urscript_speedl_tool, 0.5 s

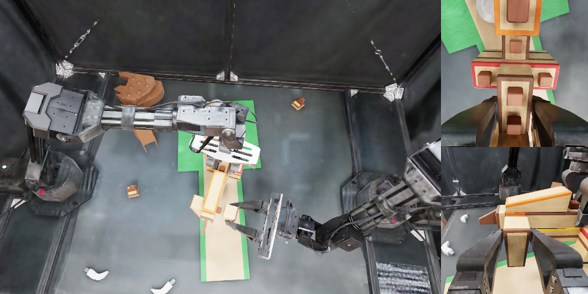R 36 708 167, -96 1 28, 28 -1 96, 31. L 16 704 283, -3 100 -1, 96 2 -27, 31. Camera 867, 1 90 44, 100 -1 0

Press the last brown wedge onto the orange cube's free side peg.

speedl(in_tool([-0.003, 0.001, 0.015, 0.00, -0.01, -0.01]), a=5) # right
rq_move(255) # right
speedl(in_tool([0.000, -0.001, 0.000, 0.00, 0.00, 0.00]), a=5) # left
rq_move(255) # left
